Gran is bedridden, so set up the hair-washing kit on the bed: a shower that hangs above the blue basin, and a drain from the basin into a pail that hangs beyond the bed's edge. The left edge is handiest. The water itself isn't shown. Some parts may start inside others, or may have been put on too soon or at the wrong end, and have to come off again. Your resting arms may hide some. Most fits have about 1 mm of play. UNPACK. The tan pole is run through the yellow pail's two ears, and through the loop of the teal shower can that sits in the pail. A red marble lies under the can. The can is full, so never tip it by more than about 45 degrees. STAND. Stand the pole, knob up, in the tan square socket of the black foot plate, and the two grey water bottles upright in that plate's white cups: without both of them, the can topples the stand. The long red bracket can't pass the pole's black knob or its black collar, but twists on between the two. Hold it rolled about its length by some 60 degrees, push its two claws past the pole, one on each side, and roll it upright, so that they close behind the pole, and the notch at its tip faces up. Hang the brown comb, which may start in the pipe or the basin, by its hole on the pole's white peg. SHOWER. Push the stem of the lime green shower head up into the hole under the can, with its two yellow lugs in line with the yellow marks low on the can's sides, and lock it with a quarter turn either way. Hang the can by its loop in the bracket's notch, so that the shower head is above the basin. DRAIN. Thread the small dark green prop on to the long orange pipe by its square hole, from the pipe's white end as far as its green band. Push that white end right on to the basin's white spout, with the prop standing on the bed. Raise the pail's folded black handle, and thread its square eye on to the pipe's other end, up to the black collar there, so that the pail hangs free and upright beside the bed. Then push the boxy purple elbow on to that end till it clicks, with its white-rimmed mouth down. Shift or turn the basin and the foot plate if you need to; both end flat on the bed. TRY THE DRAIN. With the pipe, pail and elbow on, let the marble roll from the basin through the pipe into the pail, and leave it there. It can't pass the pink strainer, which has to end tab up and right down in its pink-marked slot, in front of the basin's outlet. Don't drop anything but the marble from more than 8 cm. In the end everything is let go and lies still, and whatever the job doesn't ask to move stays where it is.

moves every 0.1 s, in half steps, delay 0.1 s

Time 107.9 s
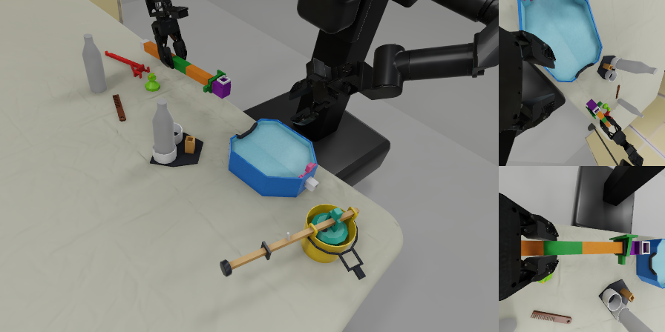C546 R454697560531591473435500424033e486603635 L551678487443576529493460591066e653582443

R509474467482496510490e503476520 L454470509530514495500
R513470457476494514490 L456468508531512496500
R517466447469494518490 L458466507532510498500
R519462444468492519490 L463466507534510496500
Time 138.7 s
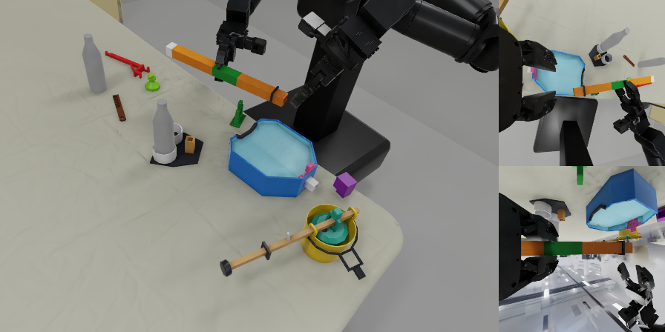C546 R495663501484509402497400492033e535624637 L551648459474592528560493579051e643584437

R545520457500520497490 L450486478490512488500
R529524445500524497490 L443506488491512483500
R527524445500520497490 L449514496491510483500
R511520444500514497490e512528449 L446520499491510486500
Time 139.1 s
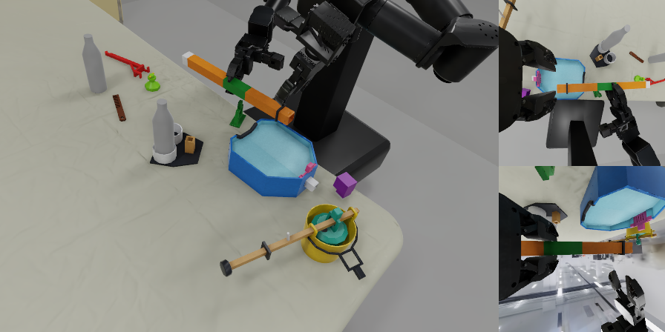C546 R503668492468509406494400493033e551629627 L541646456486596524565491575051e622588431

R495518441501514499490e488534448 L441530505492510485500
R489514435500514500490 L438536508492510482500
R501508455499506499490 L459522506494506489500
R490510458501504499490e472522466 L459522503494506489500
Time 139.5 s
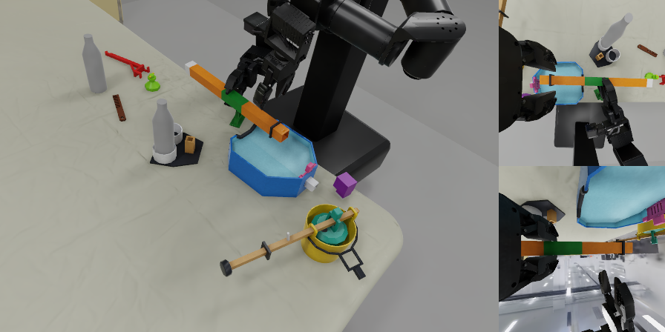C546 R502671481458509409492401494033e552635616 L530652457498598520569487571051e602587429

R474512448503508500490e457528455 L448530503492508485500
R474504437500506503490 L441534508492510485500
R486504454 L459522503494506489500
R495504482 L468518502495504490500
